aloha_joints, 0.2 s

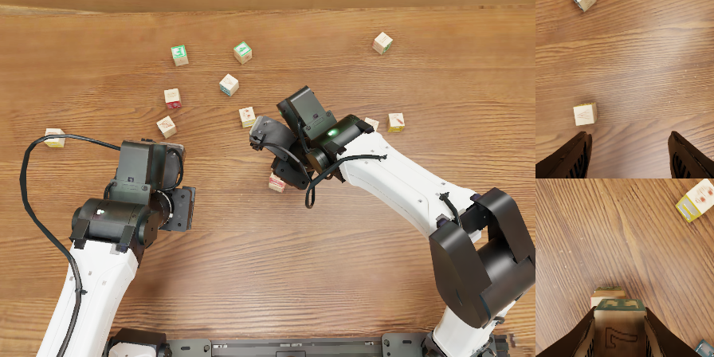R joints 34 109 76 -36 -11 -28, 346 17 92, 21 36 -91, 89 -45 3, 29. L joints -9 66 50 -50 0 0, 261 208 158, 40 -7 -91, -16 -99 0, 52. Camera 38 53 907, 32 -1 -95, -2 -100 0
[-0.160, 1.154, 0.871, -0.874, -0.006, -0.004, 0.53, 0.589, 1.908, 1.333, -0.620, -0.184, -0.484, 0.30]

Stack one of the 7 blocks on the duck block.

[-0.160, 1.154, 0.871, -0.874, -0.006, -0.004, 0.53, 0.593, 1.917, 1.319, -0.622, -0.224, -0.492, 0.18]
